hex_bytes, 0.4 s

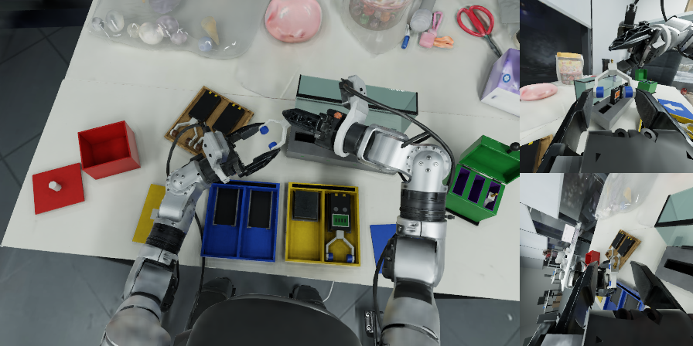R 62 520 294, -74 40 55, 59 78 22, 45. L 14 562 273, 88 -20 44, 44 -5 -90, 54. Camera 692, 0 94 35, 100 0 0

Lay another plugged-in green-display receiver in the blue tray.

8A78485FE68590573275B800800800800800800788
